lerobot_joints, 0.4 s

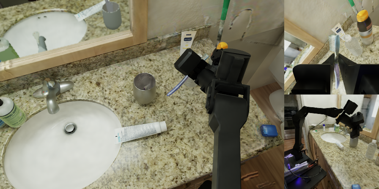R joints -55 103 99 -27 -21 32, 349 -397 232, 75 -46 -48, -66 -44 -61, 5. Camera 146 0 758, 39 -35 -85, -67 -74 -1
{"j1.pos": -55.5, "j2.pos": 103.3, "j3.pos": 99.2, "j4.pos": -26.9, "j5.pos": -20.7, "j6.pos": 32.0, "grip.pos": 6}

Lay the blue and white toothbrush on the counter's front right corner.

{"j1.pos": -58.4, "j2.pos": 103.1, "j3.pos": 100.6, "j4.pos": -32.6, "j5.pos": -21.8, "j6.pos": 31.9, "grip.pos": 0}
